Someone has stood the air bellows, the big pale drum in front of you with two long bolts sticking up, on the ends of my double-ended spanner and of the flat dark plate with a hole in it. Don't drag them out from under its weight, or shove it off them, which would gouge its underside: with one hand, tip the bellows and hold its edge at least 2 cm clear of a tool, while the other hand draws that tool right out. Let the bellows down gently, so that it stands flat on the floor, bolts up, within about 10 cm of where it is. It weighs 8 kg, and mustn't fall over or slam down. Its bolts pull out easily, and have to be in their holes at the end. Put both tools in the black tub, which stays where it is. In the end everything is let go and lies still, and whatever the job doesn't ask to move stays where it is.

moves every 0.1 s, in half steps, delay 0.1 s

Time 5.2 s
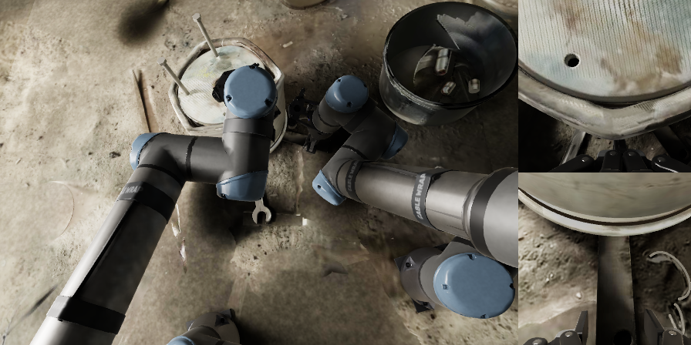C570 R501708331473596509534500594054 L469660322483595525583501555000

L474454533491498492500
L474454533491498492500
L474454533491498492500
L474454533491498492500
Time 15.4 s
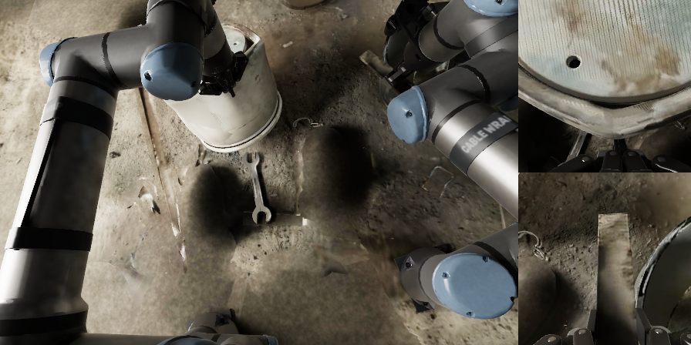C570 R560661352485596525586500551038 L459641336498600503583500556000

R681488607502582501490 L494498503
R646490586502566501490 L496498502
R616492571502552501490 L495498504
R577494547500536500490 L495498504
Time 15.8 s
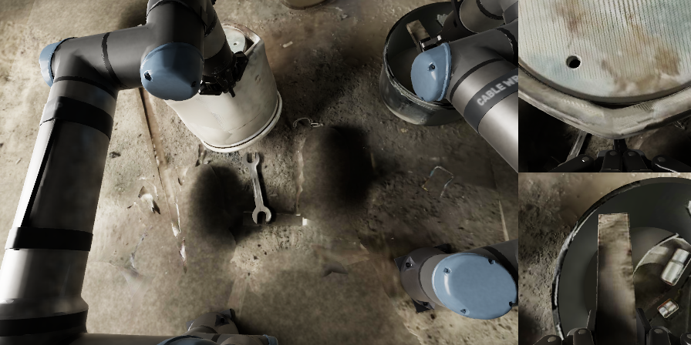C570 R580659364493596529598500522038 L459641336498600503583500556000

R547496530500522500490 L495498504
R525498517500512500490 L494498503
R514500508 L494498503
R507500504 L494498503
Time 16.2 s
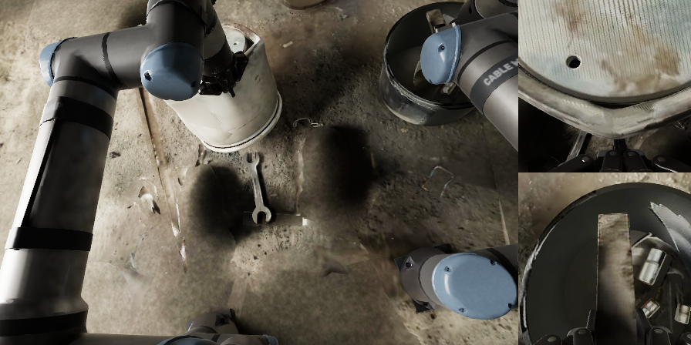C570 R585659367496596529599500513038 L459641336498600503583500556000

R503500502 L495498504
L495498504
L495498504
L495498504
L494498503
L494498503
R501516505500502500490 L494498503
R502536508500506500490 L495498504
R505578512500508500490 L495498504
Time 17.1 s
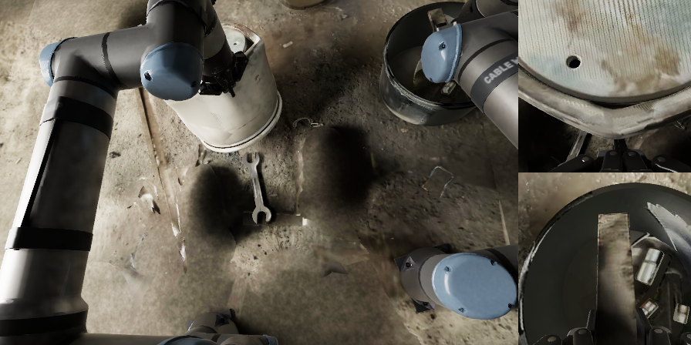C570 R586660368496595529599500512038 L459641336498600503583500556000

R505618512500510500490 L495498504
R504660509500508500490 L495498504
R503692506500506500490 L494498503
R502696501 L494498503
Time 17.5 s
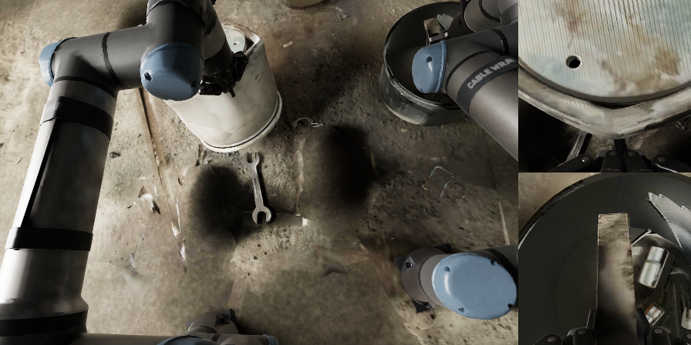C570 R586675370497595530600500508038 L459641336498600503583500556000

R501692498 L494498503
R500662496 L495498504
R500636496 L495498504
R500608496 L495498504
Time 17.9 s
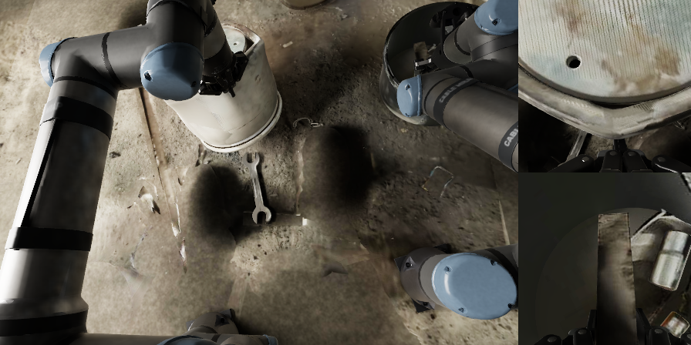C570 R586696370497595530600500507038 L459641336498600503583500556000

R500588496 L495498504
R500562496 L494498503
R500544496 L494498503
R500528496 L494498503
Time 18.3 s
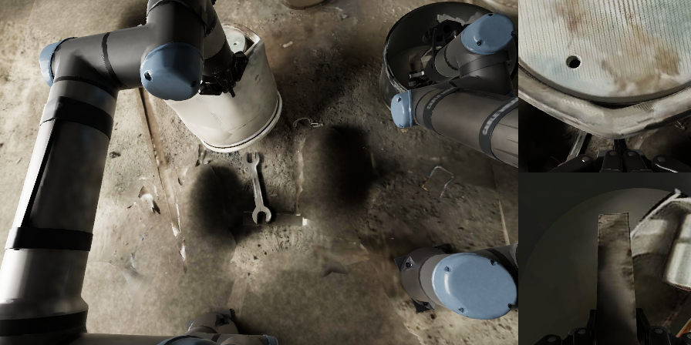C570 R586706370497595530600500507038 L459641336498600503583500556000

R500520496 L494498503
R499516497 L495498504
R499514497 L495498504
R499510497 L495498504
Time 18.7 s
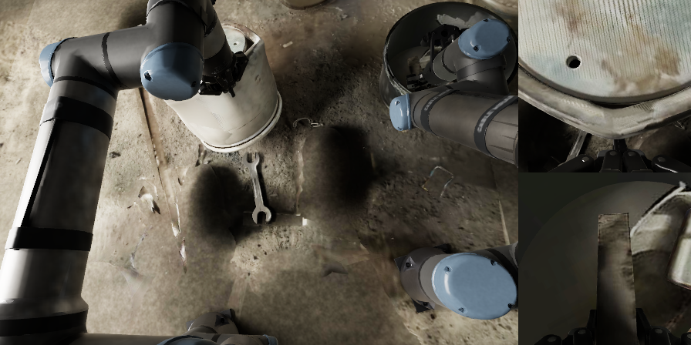C570 R586708370497595530600500507038 L459641336498600503583500556000

R499508497 L495498504
R499504497 L494498503
R499504497 L494498503
R499502497 L494498503
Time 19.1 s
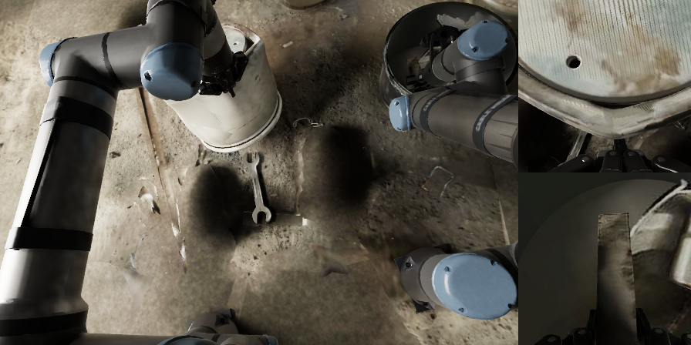C570 R587709370498595530600500507038 L459641336498600503583500556000

R500502496 L495498504
R500502496 L496498502
R500502496 L495498504
L494498503
L494498503
R499500497498500499514 L494498503
R498500499498500499508 L495498504
R500500500500500500508 L495498504
R499498502500500500508 L495498504
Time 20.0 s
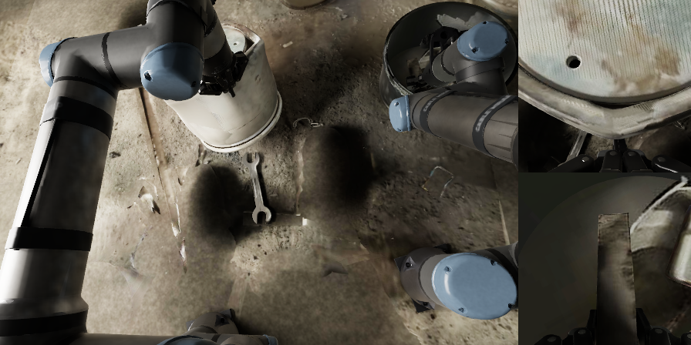C570 R587709369498596529600500507038 L459641336498600503583500556000

R499478502500500500507 L495498504
R499460502 L494498503
R499418502 L494498503
R499380502 L494498503
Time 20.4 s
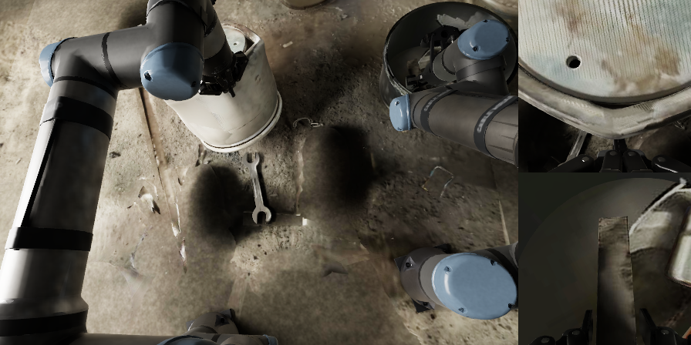C570 R587706369498596529600500507046 L459641336498600503583500556000

R499336502 L495498504
R498304499 L495498504
R490292494 L495498504
R480292486 L495498504
